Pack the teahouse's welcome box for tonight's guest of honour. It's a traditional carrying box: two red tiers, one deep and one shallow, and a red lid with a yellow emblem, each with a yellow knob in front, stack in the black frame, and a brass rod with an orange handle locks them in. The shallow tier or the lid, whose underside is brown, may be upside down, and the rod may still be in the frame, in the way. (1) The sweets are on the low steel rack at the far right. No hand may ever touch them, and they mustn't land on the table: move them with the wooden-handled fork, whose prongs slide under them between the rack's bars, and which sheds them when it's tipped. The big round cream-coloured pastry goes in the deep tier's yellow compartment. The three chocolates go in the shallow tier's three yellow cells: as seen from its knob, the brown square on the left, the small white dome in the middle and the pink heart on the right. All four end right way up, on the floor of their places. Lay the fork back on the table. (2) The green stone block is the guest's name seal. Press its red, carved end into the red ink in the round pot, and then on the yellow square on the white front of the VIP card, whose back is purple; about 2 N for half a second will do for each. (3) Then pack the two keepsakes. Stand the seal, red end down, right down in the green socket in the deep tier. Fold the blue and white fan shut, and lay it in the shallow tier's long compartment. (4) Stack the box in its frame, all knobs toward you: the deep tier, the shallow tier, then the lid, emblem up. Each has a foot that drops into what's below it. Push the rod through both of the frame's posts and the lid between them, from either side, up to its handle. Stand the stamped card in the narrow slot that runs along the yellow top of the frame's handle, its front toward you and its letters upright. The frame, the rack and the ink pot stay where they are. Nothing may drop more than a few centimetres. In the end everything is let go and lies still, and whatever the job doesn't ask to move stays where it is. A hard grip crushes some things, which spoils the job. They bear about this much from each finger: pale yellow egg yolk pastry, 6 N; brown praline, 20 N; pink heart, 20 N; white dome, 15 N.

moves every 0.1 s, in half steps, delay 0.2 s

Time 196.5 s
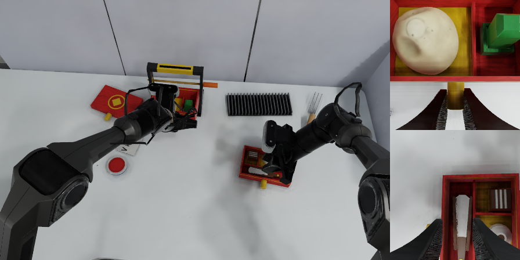C560 R545690333453588496520515597028 L483694369509588547599498486014

L508502498
L508502498
L506502498
L506502498
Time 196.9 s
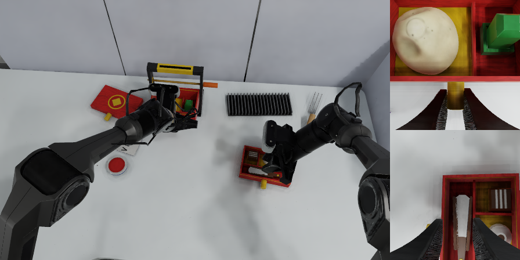C560 R545690333453588496520515597028 L483694369508588547599499486014

L506500498
L506500498
L504500498
hold
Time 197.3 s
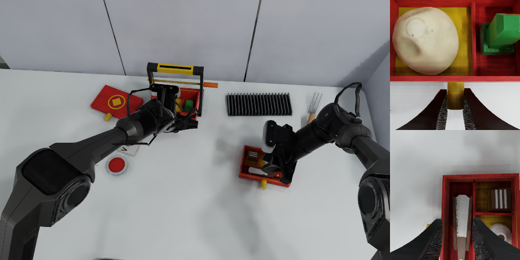C560 R545690333453588496520515597028 L483695369508588547599499486014

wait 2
L501500510
L499502520
L498500530
L496500534
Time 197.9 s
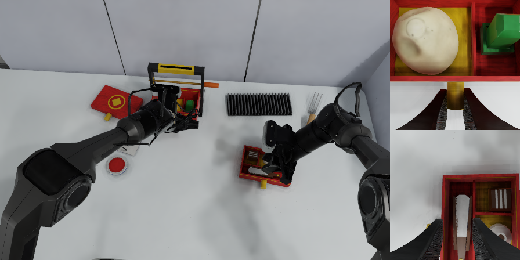C560 R545690333453588496520515597028 L484695370508588547599499485014

L494500538
L492500542500496498490
L490500545
L488500543
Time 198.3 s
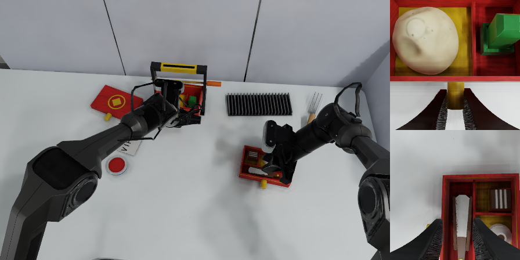C560 R545690333453588496520515597028 L486695375508588547599499484014

L488498539
L488498533
L487498527
L485498521498494500490
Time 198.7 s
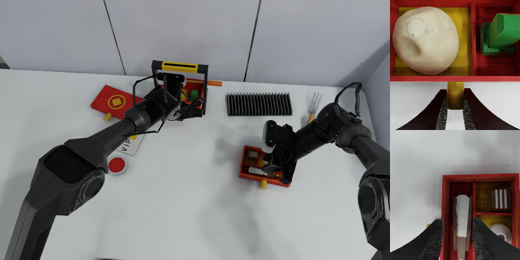C560 R545690333453588496520515597028 L487696381509587548599499484014

L487502513502494500490
L488508507504494502490
L486514505506494502490
L484516505506494502490
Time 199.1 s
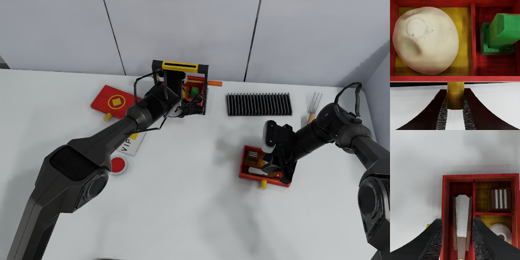C560 R545690333453588496520515597028 L487696382508587548599499484014

L484514505504494502490
L482510507
L484508505
L484506503
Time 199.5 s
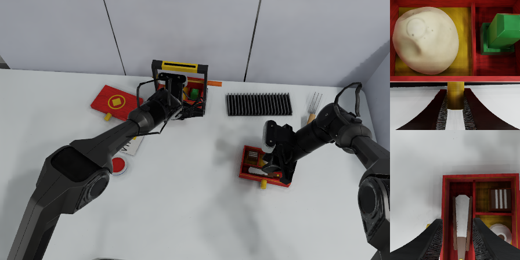C560 R545690333453588496520515597028 L487698382507585551599501485014

L486506499
L490506493
L489506489
L491506486
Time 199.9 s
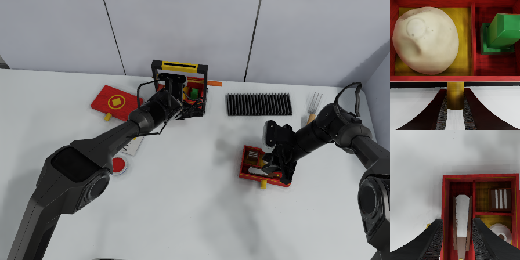C560 R545690333453588496520515597028 L487698382507585552599501485014

L491506486496498500490
L491506488
L488506493494498500490
L484508497492496498490
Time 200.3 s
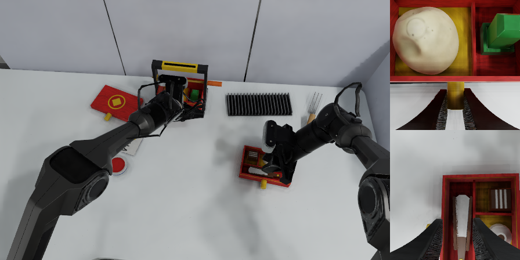C560 R545690333453588496520515597028 L487698381507585552599501485014

L484508499492498498490
L484506499492496498490
L482508501492496498490
L480508503492496498490
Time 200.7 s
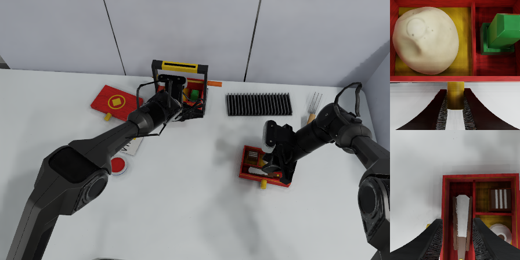C560 R545690333453588496520515597028 L487698381508586551599500485014

L480508505492496500490
L480508507494496500490
L480510505496494500519
L482510503496494500519
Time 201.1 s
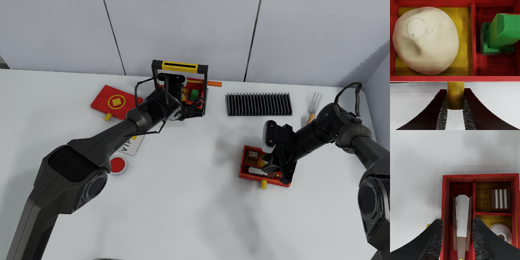C560 R545690333453588496520515597028 L487698381509587549599499484016

L482510503496494500514
L482510505496494500500
L480512503496494500500
L484510501496496500500
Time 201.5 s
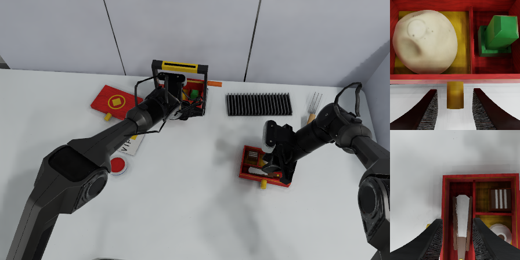C560 R545690333453588496520515597028 L487697382509587549599499484032

L486508499
L493494490
L499478480
L501460478
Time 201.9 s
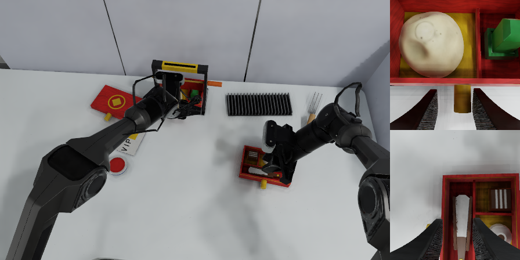C560 R545690333453588496520515597028 L485698382508587548599498486032

L501442480
L503446484
L505456486
L505474488
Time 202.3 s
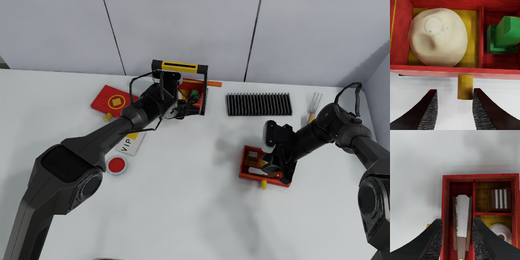C560 R545690333453588496520515597028 L484692380507588548599499487032

L507486490
L508490492
L508490494
L508490494
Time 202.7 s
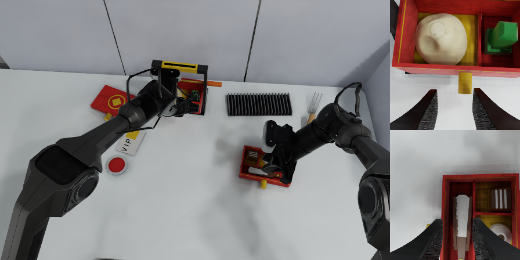C560 R545690333453588496520515597028 L484690379507588548599499487032

L508490494
L508490496
L504492498
L502496500
hold
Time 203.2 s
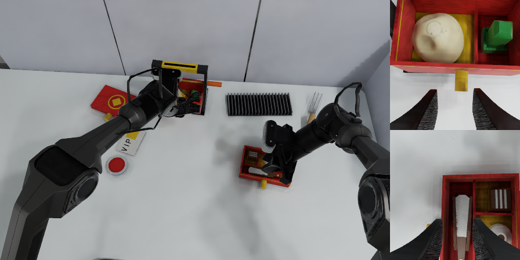C560 R545690333453588496520515597028 L485689378508588548599499486032

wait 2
L500512506498502500500
L501524512494504502500
L503534516492504502500
L501542516492504504500
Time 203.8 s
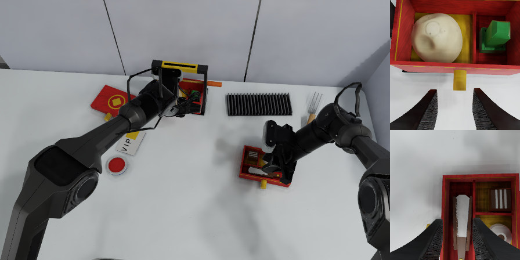C560 R545690333453588496520515597028 L486689379509588547599498485032

L499534510494502502500
L495530510
L495526512496500502500
L495524512
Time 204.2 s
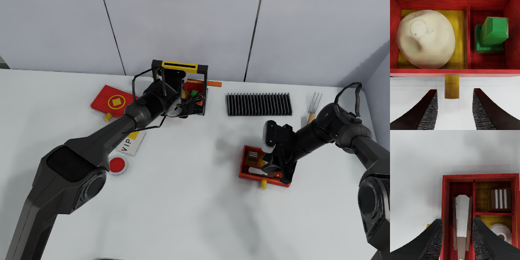C560 R545690333453588496520515597028 L487694380509589544599499483032

L494520508
L492516506
L492512506
L492512506
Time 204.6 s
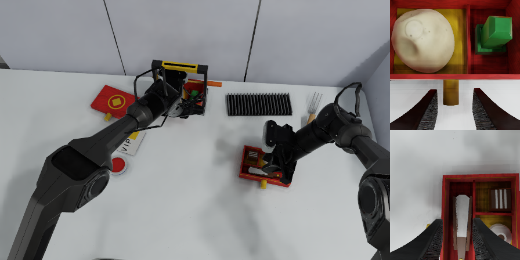C560 R545690333453588496520515597028 L487696381508590543599499483032

L492510504
L492510504
L492508504
L496506502500500500468
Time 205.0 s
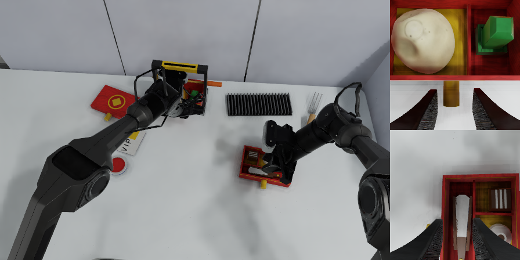C560 R545690333453588496520515597028 L487696381508590543599499483032

L498502502500500500468
L500500500500500500483
L500500500500500500487
L500502500500500500487
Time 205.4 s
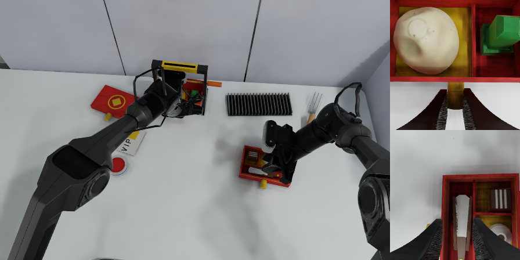C560 R545690333453588496520515597028 L486697381508590543599499483014

L500502500500500500487
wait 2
L500494500
L500488500
L500484500
L502480500
L502478500
L502478502
L502480504
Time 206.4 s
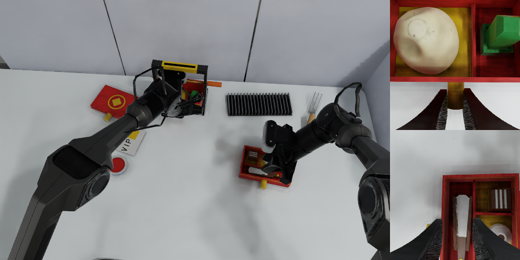C560 R545690333453588496520515597028 L486696381507591541599499484014

L502480504
L502480504
L502480504
L502482504
L500482504
L502484504
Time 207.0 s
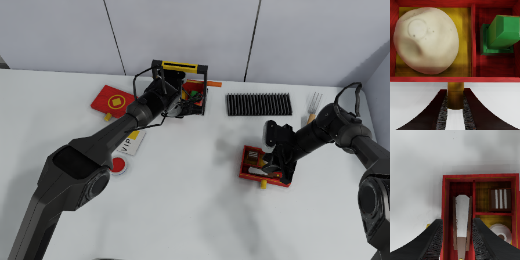C560 R545690333453588496520515597028 L486696380507591541599500484014

L502488504
L500494504
hold
hold
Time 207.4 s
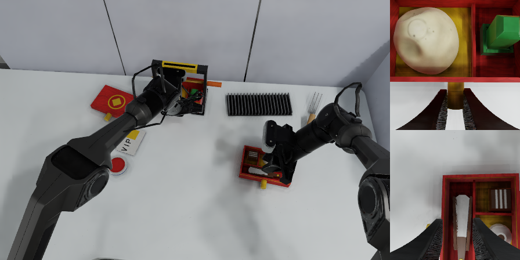C560 R545690333453588496520515597028 L486694381508590542599499484014

hold
L506502508504498498490
L511504515508496496490
L511504517508494496490
L511510517506494496490
L507518510506496496490
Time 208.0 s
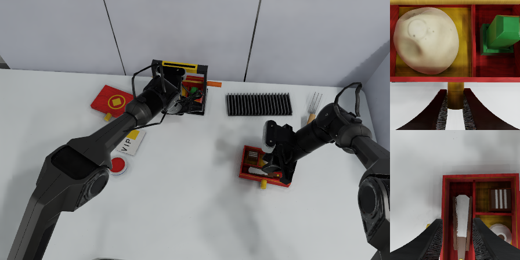C560 R545690333453588496520515597028 L487693383508589545599499485014

L504526504506498496490
L502530502506498494490
L502526500504498494490
L502518500
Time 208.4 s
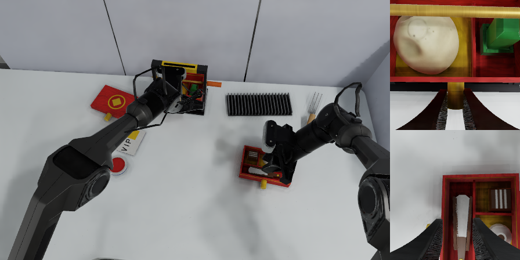C560 R545690333453588496520515597028 L487696384509587548599497486014

L504512500
L502510500
L502508498
L496508494
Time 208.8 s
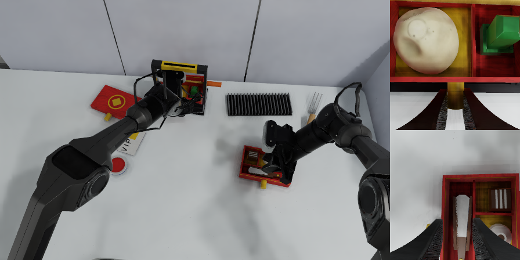C560 R545690333453588496520515597028 L487697384510587549599496487014

L491510490
L489510489
L491508488
L495508488
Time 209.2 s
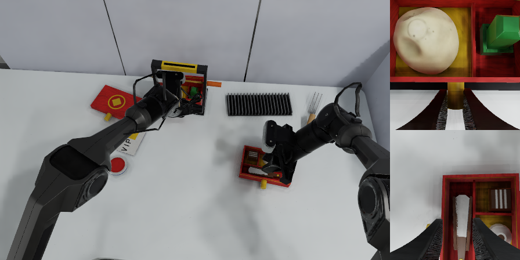C560 R545690333453588496520515597028 L487697383511586549599496486014

L497508490
L499510490496498502490
L502512492
L500510494494498504490
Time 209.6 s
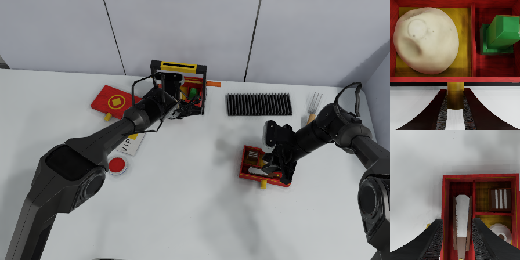C560 R545690333453588496520515597028 L486697382511586549599495486014

L502510494492500504490
L504514496492500504490
L504516496492500504490
L506518496494500502490
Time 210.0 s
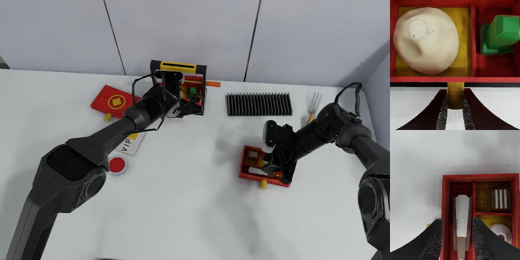C560 R545690333453588496520515597028 L486696383509587549599497487014

L506518496494500502490
L508518494494500502519
L506518492494502502519
L505520490494502500514
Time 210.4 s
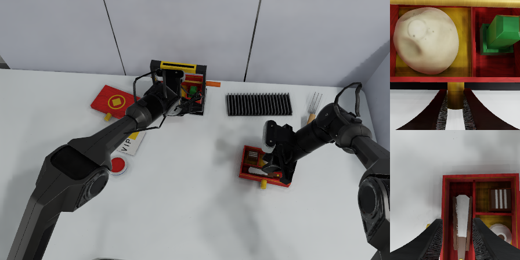C560 R545690333453588496520515597028 L487696384508587548599497488018

L503528486494502502500
L501528486494500502500
L501526488494500502500
L501522490
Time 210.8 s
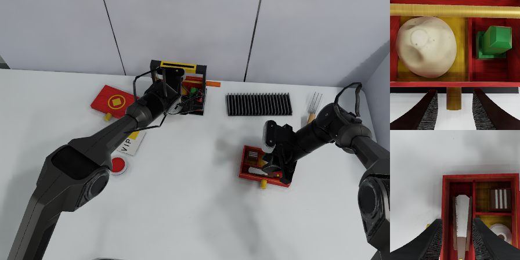C560 R545690333453588496520515597028 L487696384509587548599497487032

L499502486
L497478484
L497458482
L497440484
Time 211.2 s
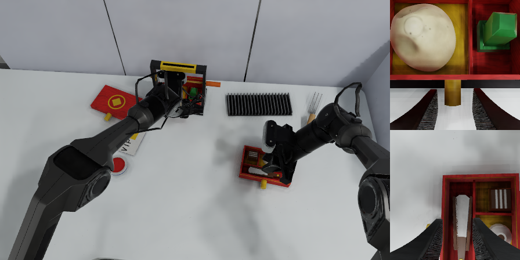C560 R545690333453588496520515597028 L487697381508589546599498486032

L497444488
L497456490
L498472494
L498482496
